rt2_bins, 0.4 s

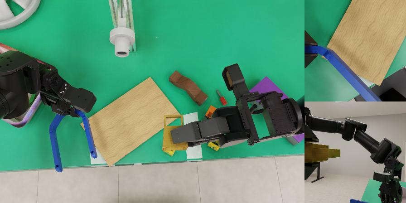R 347 -53 334, -17 99 0, 2 0 -100, 36. L 500 225 71, -13 -21 -97, -88 48 2, 12. Camera 207 4 978, 33 -1 -94, -4 -100 0

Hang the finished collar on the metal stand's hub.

0 128 128 128 128 128 128 201 123 101 140 95 163 157 255
